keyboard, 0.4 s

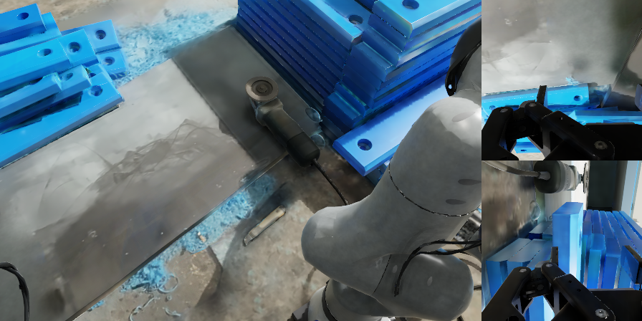R 354 813 519, -56 20 80, -12 -98 16, 66. L -460 572 223, -23 89 40, -87 -1 -49, 88. Camera 937, 0 83 56, 100 0 0

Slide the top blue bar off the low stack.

R> a19 f22 w22 i6 j4
